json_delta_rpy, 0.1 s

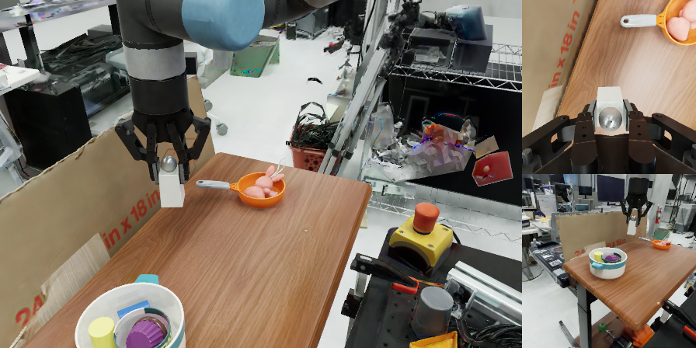R 641 -14 138, 0 0 -100, -87 -50 0, 29. Camera 259 419 490, 39 -75 -54, -89 -46 0

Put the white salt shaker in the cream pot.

{"arm": {"position": {"x": -16.4, "y": 42.7, "z": -0.6}, "rotation": {"roll": 0.0, "pitch": 0.0, "yaw": 6.2}, "grip": 0.22}}
